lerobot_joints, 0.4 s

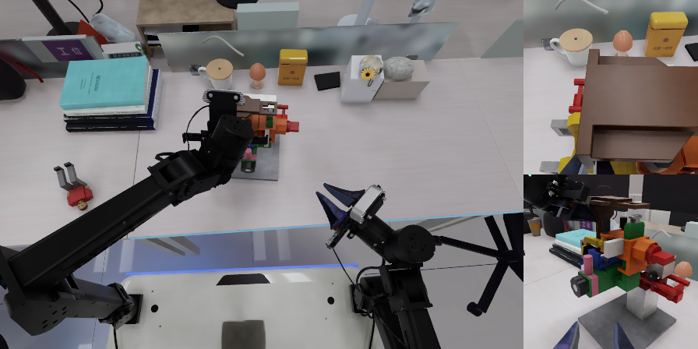R joints 5 21 16 8 -42 3, 219 -178 246, 71 71 1, 71 -71 -3, 24. L joints -48 96 90 -32 -38 -26, 379 21 276, 86 -8 -50, -10 -100 -1, 6. Camera 32 -29 793, 39 -3 -92, -4 -100 1
{"right_j1.pos": 5.3, "right_j2.pos": 21.5, "right_j3.pos": 15.8, "right_j4.pos": 8.0, "right_j5.pos": -41.9, "right_j6.pos": 2.9, "right_grip.pos": 27, "left_j1.pos": -48.0, "left_j2.pos": 96.1, "left_j3.pos": 90.1, "left_j4.pos": -32.0, "left_j5.pos": -37.8, "left_j6.pos": -26.0, "left_grip.pos": 7}

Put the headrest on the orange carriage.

{"right_j1.pos": 5.3, "right_j2.pos": 21.5, "right_j3.pos": 15.8, "right_j4.pos": 8.0, "right_j5.pos": -41.9, "right_j6.pos": 2.9, "right_grip.pos": 28, "left_j1.pos": -47.9, "left_j2.pos": 95.9, "left_j3.pos": 87.4, "left_j4.pos": -29.3, "left_j5.pos": -37.7, "left_j6.pos": -26.0, "left_grip.pos": 0}
